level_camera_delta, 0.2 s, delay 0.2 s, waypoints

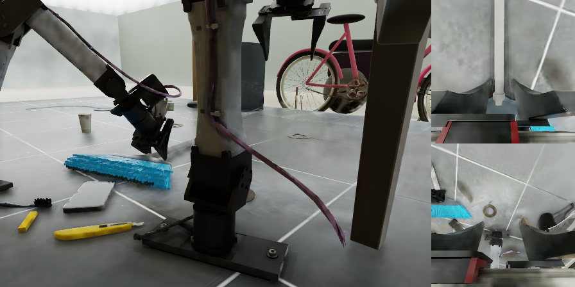R 150 -39 628, 18 90 40, 91 0 -41, 87. L -174 240 851, 31 71 64, 90 0 -43, 53. Camera 263, 0 24 97, 100 0 0

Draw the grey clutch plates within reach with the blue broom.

R500500500 L499514503498501503499
